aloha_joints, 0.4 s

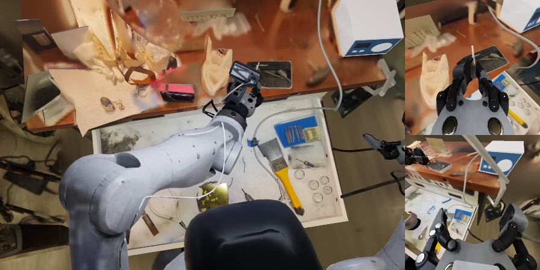R joints -95 -71 149 -119 -13 -47 73, 355 -444 330, 90 37 -24, 38 -93 -2, 121. L joints 135 97 -132 -100 -73 23 35, 509 -136 340, 77 -52 -36, -55 -83 2, 6. Camera 184 41 1275, 20 -3 -98, -13 -99 0
[2.360, 1.697, -2.312, -1.749, -1.275, 0.395, 0.605, 0.05, -1.656, -1.233, 2.603, -2.071, -0.220, -0.819, 1.280, 1.00]

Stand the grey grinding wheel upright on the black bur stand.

[2.361, 1.698, -2.311, -1.750, -1.275, 0.396, 0.609, 0.20, -1.698, -1.130, 2.424, -2.171, -0.386, -0.800, 1.239, 0.40]
